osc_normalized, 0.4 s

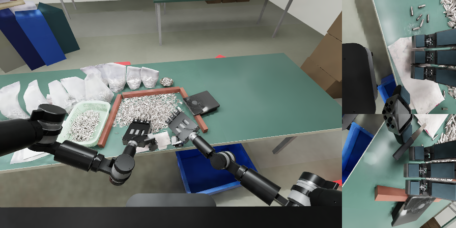R 524 -55 42, 17 -36 -92, -98 -1 -18, 10, tips -111 -72 125, -93 -90 114, -64 -102 117, -43 -122 111. L 467 110 29, -23 -8 -97, 83 50 -24, 30, tips -111 68 129, -99 101 126, -76 120 123, -53 139 119. Base. Camera 43 0 808, 63 0 -77, 0 -100 0

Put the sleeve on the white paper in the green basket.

[0.000, 0.000, 0.000, 0.000, 0.000, 0.000, 0.85, 0.000, 0.000, 0.000, 0.000, 0.000, 0.000, 0.000, 0.000, 0.000, 0.000, 0.000, 0.000, 0.033, 0.118, 0.111, 0.001, -0.005, 0.011, 0.50, 0.000, 0.000, 0.000, 0.000, 0.000, 0.000, 0.000, 0.000, 0.000, 0.000, 0.000, 0.000, 0.000, 0.000, 0.000]
